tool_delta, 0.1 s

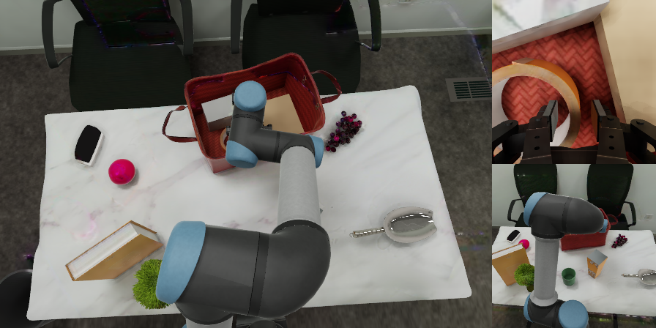R 16 1062 395, 0 100 0, 100 0 4, 32. Camera 1104, 1 96 28, 100 -1 0

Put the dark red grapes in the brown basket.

R501501473500500500501
